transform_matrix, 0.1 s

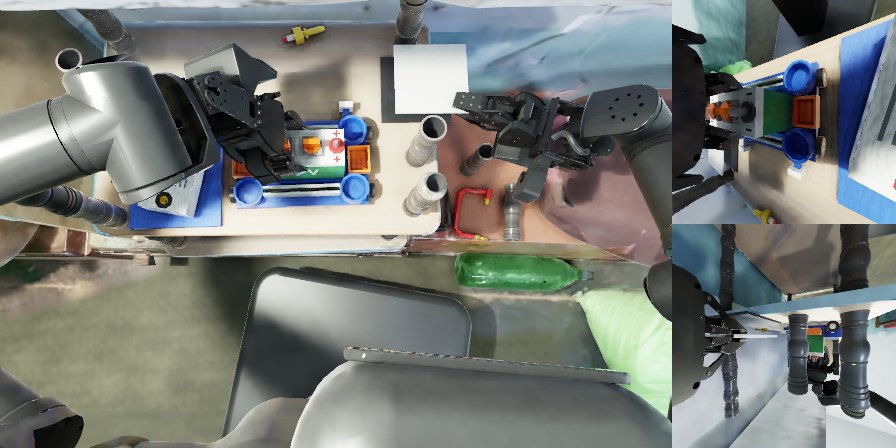R 494 -142 40, 27 96 0, 0 0 100, 5. L 383 124 84, 4 -50 -86, 100 8 0, 56. Camera 168 55 730, 16 1 -99, 5 -100 0
right matrix: -0.963 0.002 0.270 0.494 0.270 -0.002 0.963 -0.142 0.003 1.000 0.002 0.040; gripper: 0.005
left matrix: -0.066 0.997 0.036 0.383 0.862 0.075 -0.502 0.124 -0.503 -0.002 -0.864 0.084; gripper: 0.056

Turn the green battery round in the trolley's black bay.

right matrix: -0.963 0.002 0.269 0.494 0.269 -0.003 0.963 -0.142 0.003 1.000 0.002 0.039; gripper: 0.000
left matrix: -0.065 0.997 0.044 0.414 0.862 0.078 -0.501 0.125 -0.503 0.006 -0.864 0.085; gripper: 0.036
